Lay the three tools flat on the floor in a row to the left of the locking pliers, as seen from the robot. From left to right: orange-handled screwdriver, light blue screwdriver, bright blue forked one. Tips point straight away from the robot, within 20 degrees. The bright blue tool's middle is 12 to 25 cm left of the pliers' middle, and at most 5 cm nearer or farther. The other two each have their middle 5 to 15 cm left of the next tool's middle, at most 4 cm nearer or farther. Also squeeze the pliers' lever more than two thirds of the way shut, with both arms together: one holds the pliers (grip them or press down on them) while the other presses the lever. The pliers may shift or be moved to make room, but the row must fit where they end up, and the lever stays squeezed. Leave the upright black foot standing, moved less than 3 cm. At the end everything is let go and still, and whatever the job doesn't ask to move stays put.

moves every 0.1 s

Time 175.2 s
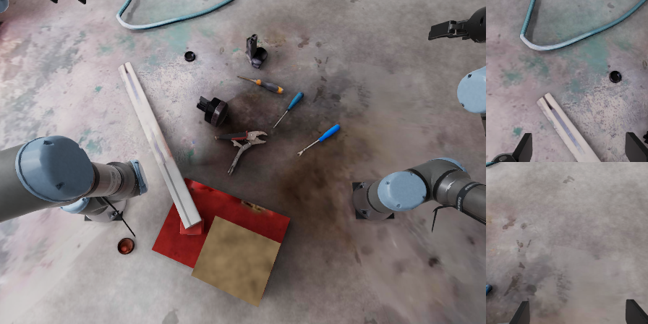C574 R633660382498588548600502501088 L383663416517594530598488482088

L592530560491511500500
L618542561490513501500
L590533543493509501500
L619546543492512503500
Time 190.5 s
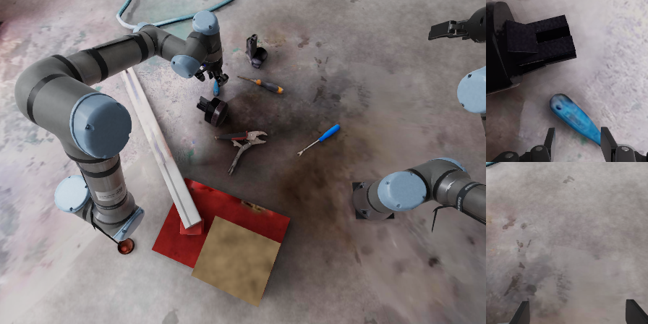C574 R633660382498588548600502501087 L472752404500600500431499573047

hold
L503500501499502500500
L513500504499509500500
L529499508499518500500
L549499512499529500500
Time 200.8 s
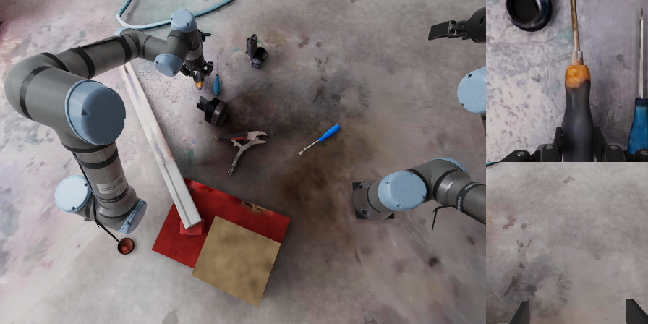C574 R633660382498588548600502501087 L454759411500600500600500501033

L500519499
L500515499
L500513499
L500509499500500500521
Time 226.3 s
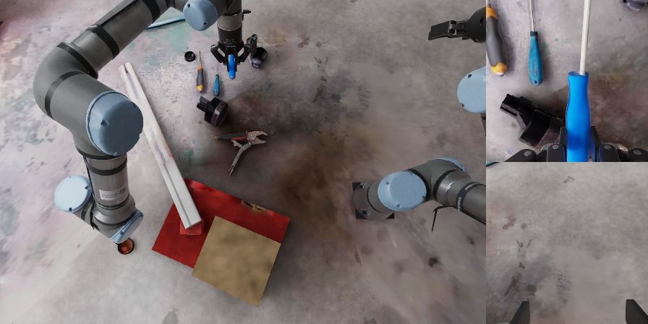C574 R633660382498588548600502501087 L490725399501597474600500501024

L500625499
L499600497
L497580495
L497551496
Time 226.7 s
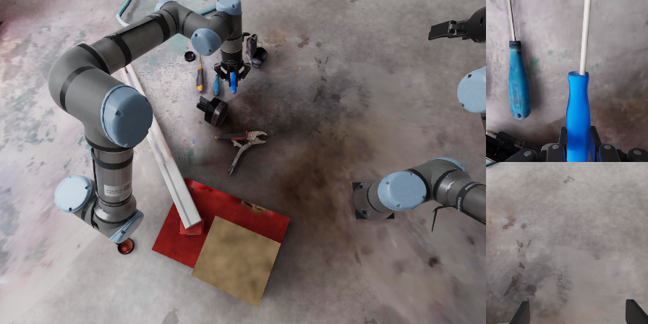C574 R633660382498588548600502501087 L490748399501597474600500501024

L498532497
L499518498
L499510499
L500506499
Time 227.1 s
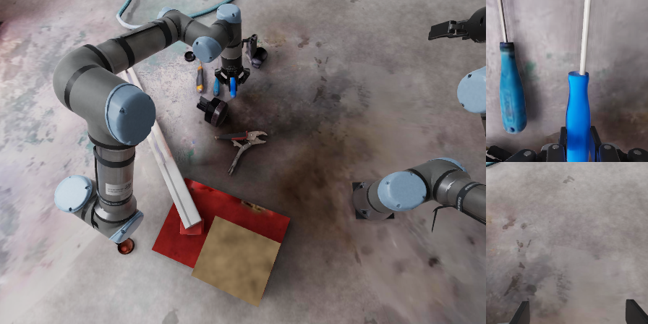C574 R633660382498588548600502501087 L489756398501597474600500501024

hold
hold
L500498500
L500497500
L500497500
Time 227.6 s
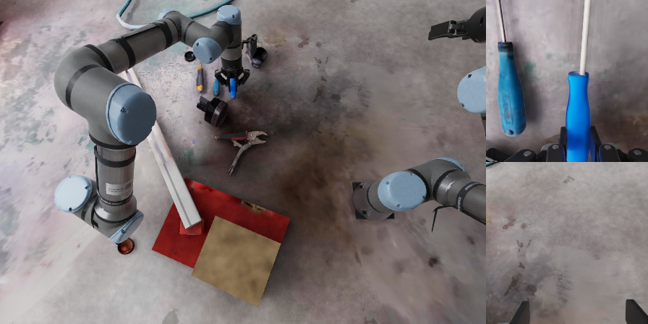C574 R633660382498588548600502501087 L489757398500597474600500501024

L500497501
L501497501
L501497501
L500498501
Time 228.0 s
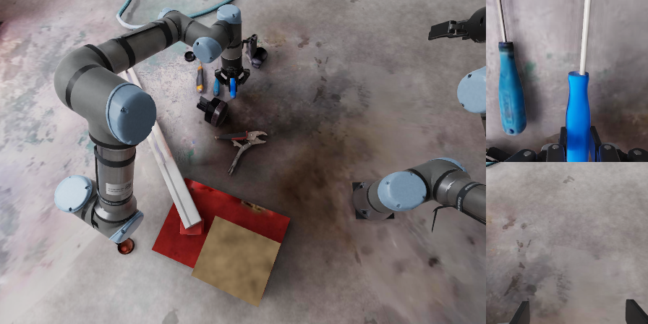C574 R633660382498588548600502501087 L489757398500597474600500501024

hold
hold
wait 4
L500506499
L500511499
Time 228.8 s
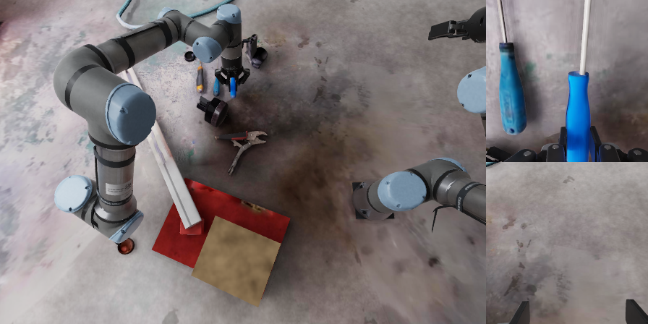C574 R633660382498588548600502501087 L489756398501597474600500501024

L501515500
L501518500
L500519500
L500518499
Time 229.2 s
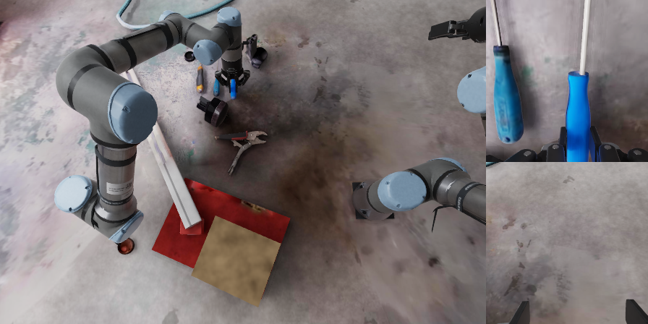C574 R633660382498588548600502501087 L489760398501597474600500501024

L500515499
L500513499
L500509499499500501521
L500506499499500501521
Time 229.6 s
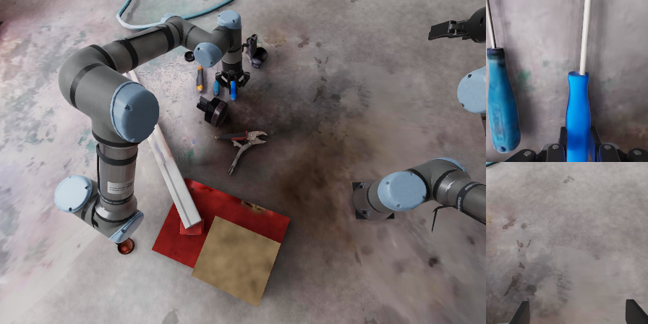C574 R633660382498588548600502501087 L489762398501597474600500501024

L500504499499500501521
L500502499500500500521
L500494502500500500515
L500486504
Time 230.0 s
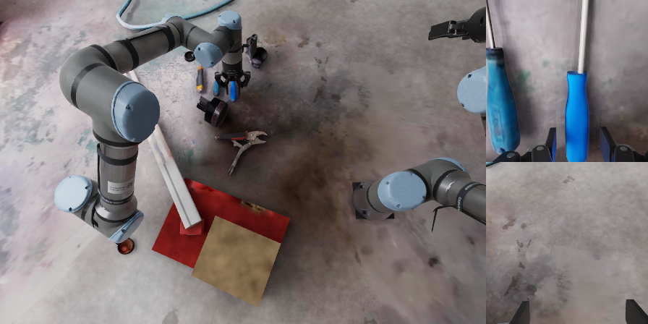C574 R633660382498588548600502501087 L489763398500597474600500501045

L500467509
L500449514
L500434518
L500426520
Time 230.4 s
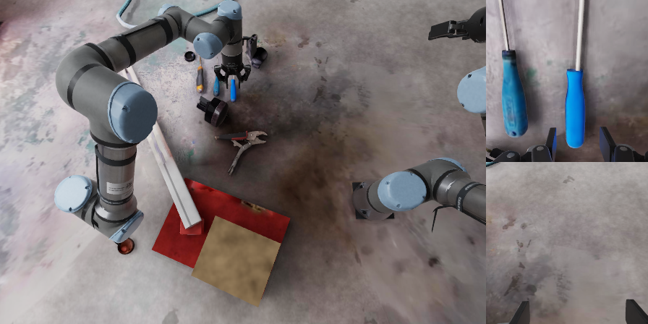C574 R633660382498588548600502501087 L489753401500596474600500501045

L500421521
L499419522
L499418522
L499418522
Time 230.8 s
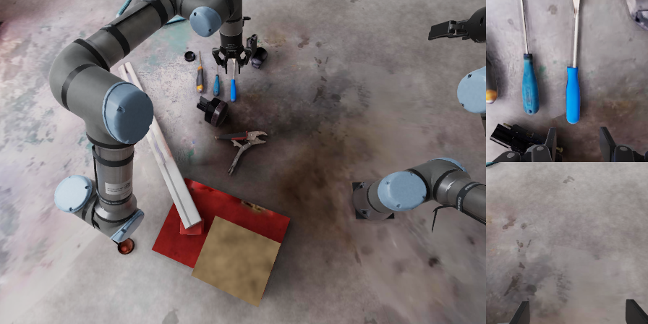C574 R633660382498588548600502501087 L489734406500596474600500501045

L499437516500478506500
L499456511500455512500
L499474506500433518500
L499487503500419522500
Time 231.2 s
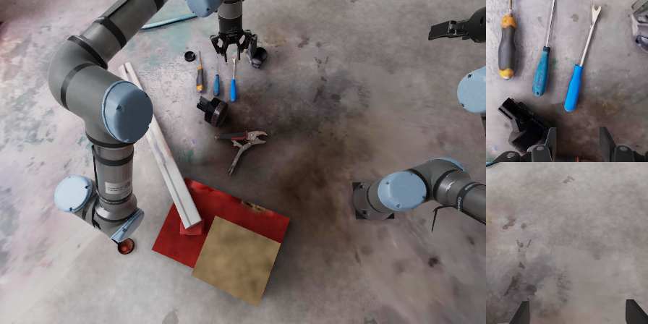C574 R633660382498588548600502501087 L489722409500597474595508530045

L499494502500412524500
L499497501500408525500
L499499501500405525500
L499500500500402526500
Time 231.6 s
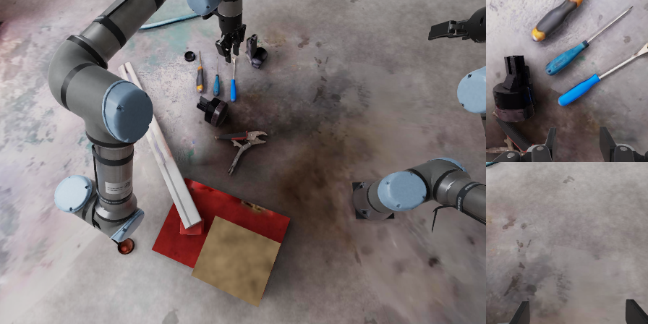C574 R633660382498588548600502501087 L489721409500597474552522583045

L500500500500399527500
L500500500500396528500
L500500500500393528500
L500500500500390529500
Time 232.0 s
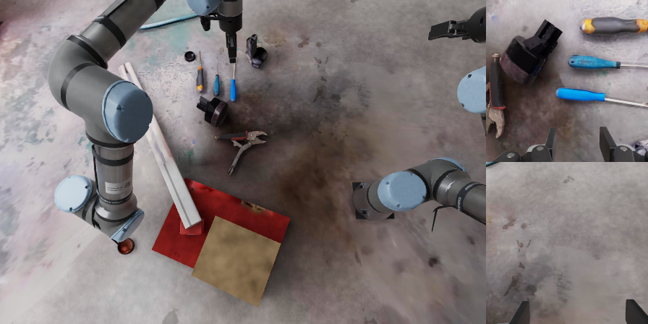C574 R633660382498588548600502501087 L489721409500597474483525595045

L500500500500387530500
L499500500500384531500
L499500500500381532500
L499500500500378532500
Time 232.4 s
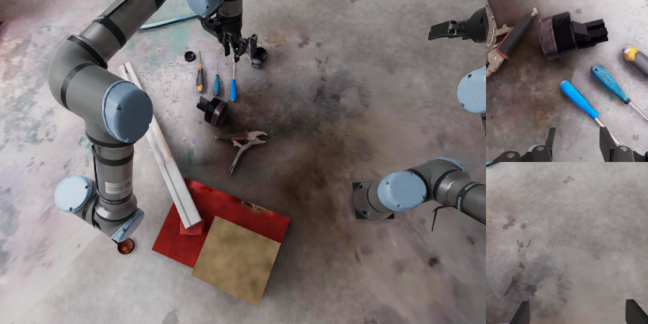C574 R633660382498588548600502501087 L489721409500597474423516562045

L499500501500375533500
L499500501500372534500
L499500501500369535500
L499500501500366536500
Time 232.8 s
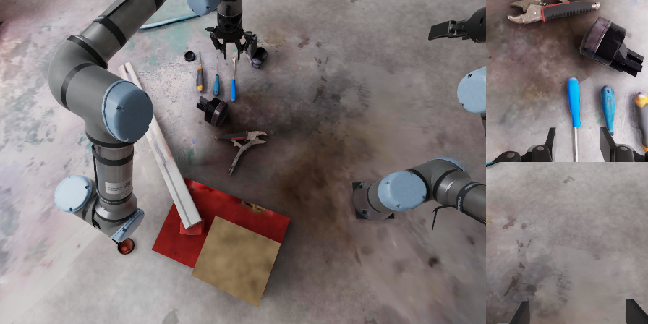C574 R633660382498588548600502501087 L489721409500597474400499498045

L499500500500363536500
L499500500500360537500
L499500500500379532500
L499499500500399527500
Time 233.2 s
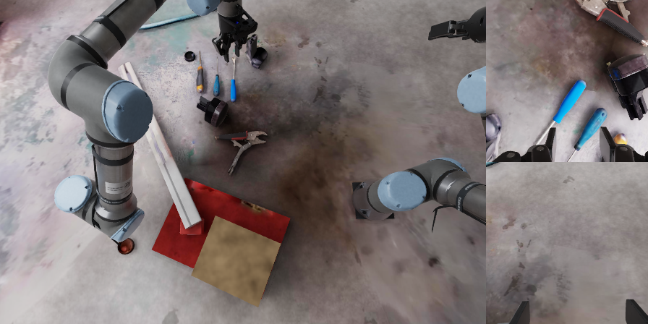C574 R633660382498588548600502501087 L489721409500597474426482435045

L499499500500419521500
L499499500500439516500
L499498500500458511500
L500498500500476506500
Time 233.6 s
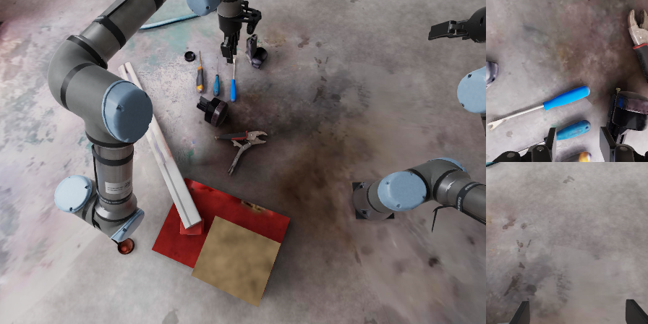C574 R633660382498588548600502501087 L489721409500597474473475407045

L500498500500488503500
L500498500500494501500
hold
hold
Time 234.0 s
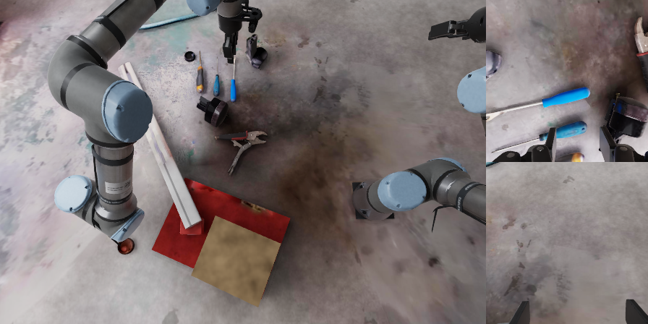C574 R633660382498588548600502501087 L489721409500597474481474405045

hold
hold
hold
hold
